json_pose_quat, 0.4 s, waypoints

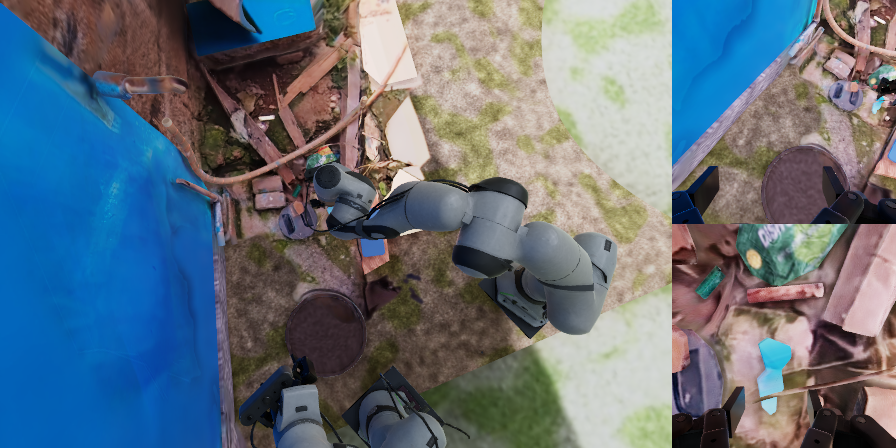R 612 -39 60, -2 -2 -100, -41 -91 2, 58. L 343 363 502, 47 -2 -88, 2 -100 3, 88. Camera 415 130 1429, 10 -9 -99, -67 -74 0
{"right": {"position": [0.612, -0.039, 0.060], "rotation": [0.010, 0.978, -0.207, -0.010], "gripper": 0.058}, "left": {"position": [0.343, 0.363, 0.502], "rotation": [0.012, 0.970, 0.013, 0.242], "gripper": 0.088}}

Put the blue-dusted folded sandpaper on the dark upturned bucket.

{"right": {"position": [0.619, -0.036, 0.016], "rotation": [0.000, 0.978, -0.211, -0.003]}}
